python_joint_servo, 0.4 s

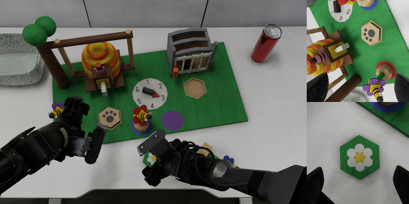R joints 59 100 -43 -21 17 33, 195 -21 59, 28 30 -91, 71 -70 -1, 82. L joints -42 64 -46 25 48 56, 245 170 220, 55 -10 -83, -78 31 -55, 75. Camera -1 -8 889, 41 1 -91, 2 -100 0
right.servo_j([1.034, 1.742, -0.755, -0.369, 0.295, 0.568])
right.gripper.move(0.082)
left.servo_j([-0.739, 1.114, -0.794, 0.430, 0.834, 0.975])
left.gripper.move(0.075)

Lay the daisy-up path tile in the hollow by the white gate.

right.servo_j([1.022, 1.875, -0.779, -0.565, 0.192, 0.763])
left.gripper.move(0.076)
